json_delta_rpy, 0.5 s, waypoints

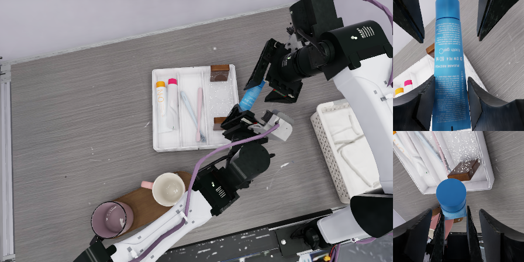R 375 -212 218, 32 27 -91, -50 -77 -40, 57. L 344 -171 183, 86 -48 -19, -51 -74 -44, 39. Camera 151 -18 774, 27 -4 -96, -22 -97 -2

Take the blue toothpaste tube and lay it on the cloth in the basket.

{"right": {"position": {"x": 1.9, "y": 11.6, "z": -16.6}, "rotation": {"roll": 0.5, "pitch": 0.2, "yaw": 1.0}}, "left": {"position": {"x": 0.2, "y": -0.4, "z": 1.3}, "rotation": {"roll": -0.2, "pitch": -0.1, "yaw": 0.0}, "grip": 0.00}}
